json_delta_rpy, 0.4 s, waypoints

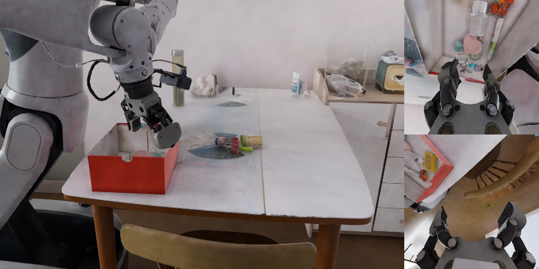R 373 -366 203, 17 20 -97, 76 -64 0, 119. L 255 -55 121, 0 0 -100, -93 -37 0, 52. Camera 562 -1132 512, -11 93 -36, 99 11 0

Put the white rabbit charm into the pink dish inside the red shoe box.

{"right": {"position": {"x": -0.2, "y": 0.0, "z": -0.2}, "rotation": {"roll": 0.0, "pitch": 0.1, "yaw": 0.0}, "grip": 1.00}, "left": {"position": {"x": -2.5, "y": -3.6, "z": -32.8}, "rotation": {"roll": 0.2, "pitch": 0.0, "yaw": -3.9}, "grip": 0.09}}
